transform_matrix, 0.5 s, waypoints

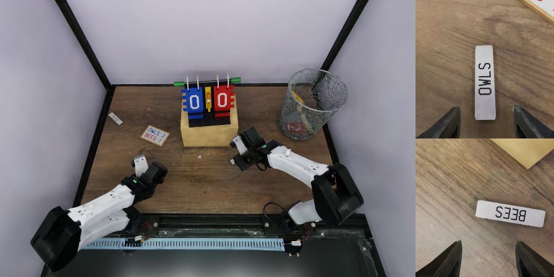R 258 -129 73, 32 25 -91, 62 -78 0, 46. L 205 283 48, 63 29 -72, 40 -91 -2, 43. Camera -172 3 959, 52 1 -86, 0 -100 -1
right matrix: 0.715 0.620 0.323 0.258 0.567 -0.785 0.250 -0.129 0.408 0.004 -0.913 0.073; gripper: 0.046
left matrix: 0.659 0.404 0.634 0.205 0.279 -0.915 0.293 0.283 0.698 -0.016 -0.715 0.048; gripper: 0.043

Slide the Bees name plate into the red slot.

right matrix: 0.874 0.136 0.466 0.266 0.138 -0.990 0.030 -0.126 0.466 0.038 -0.884 0.078
left matrix: 0.659 0.405 0.634 0.205 0.279 -0.914 0.294 0.284 0.699 -0.017 -0.715 0.048; gripper: 0.044
